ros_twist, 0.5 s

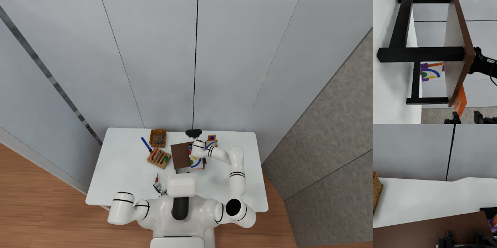R 493 -58 139, 49 4 -87, 7 -100 -1, 40. L 287 -18 119, 74 -67 0, 0 0 100, 29. Camera -158 -34 1384, 55 3 -83, 4 -100 -1

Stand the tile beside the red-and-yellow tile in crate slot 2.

right_twist: {linear: {x: 0.000, y: 0.000, z: 0.000}, angular: {x: 0.00, y: 0.00, z: 0.00}}
right_gripper: {position: 0.040}
left_twist: {linear: {x: 0.061, y: -0.026, z: 0.011}, angular: {x: 0.00, y: 0.00, z: 0.00}}
left_gripper: {position: 0.030}
